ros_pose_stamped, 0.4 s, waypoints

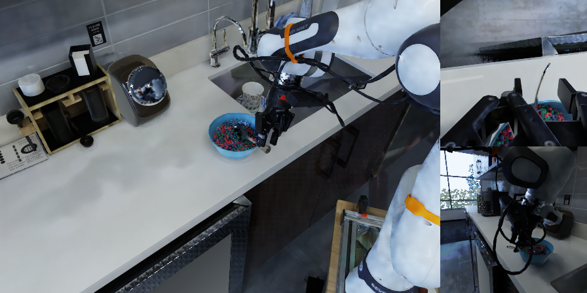R 347 -266 266, 7 43 -90, 58 71 39, 45. Camera 257 466 1022, 21 -65 -73, -95 -31 0
pose: {position: {x: 0.3467, y: -0.2657, z: 0.2659}, orientation: {x: -0.307, y: -0.925, z: -0.222, w: 0.035}}
gripper: {position: 0.0446}

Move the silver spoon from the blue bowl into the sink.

pose: {position: {x: 0.3531, y: -0.2600, z: 0.2507}, orientation: {x: -0.305, y: -0.924, z: -0.228, w: 0.028}}
gripper: {position: 0.0438}
